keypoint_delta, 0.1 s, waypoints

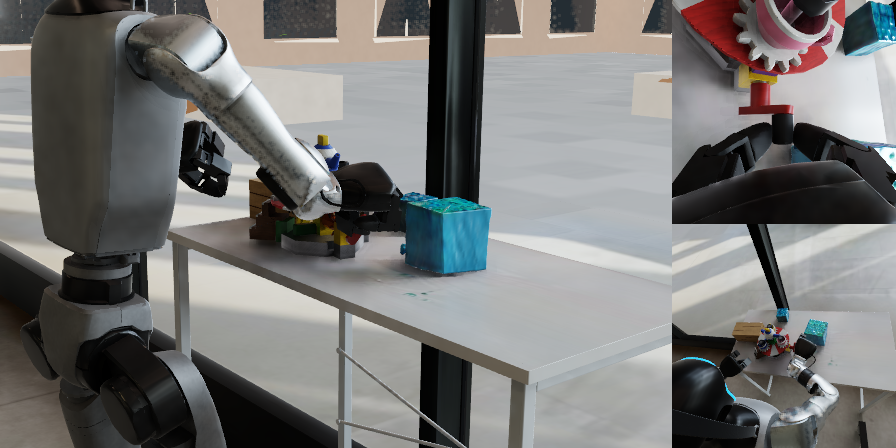R 58 313 1351, 14 76 64, 77 -49 41, 16, tips -24 68 123, -23 90 116, -53 38 50. L -172 282 1463, 62 74 28, 71 -36 -61, 0, tips 18 81 117, 19 85 120, 50 39 48. Camera 372, 0 22 97, 100 -1 0

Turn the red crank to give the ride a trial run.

R479494490514491508490506495t500500500i500501500m500500500 L500500500501499500501499500t500500500i500500500
